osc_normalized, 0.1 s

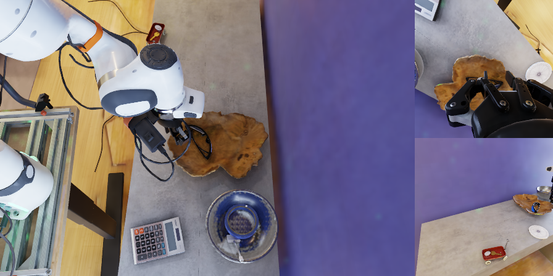R 421 108 124, -1 1 -100, -58 82 2, 47. Camera 492 -321 937, 3 45 -89, 100 -7 0

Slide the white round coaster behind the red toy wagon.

[-0.053, 0.071, -0.001, 0.002, 0.005, 0.018, -0.22]
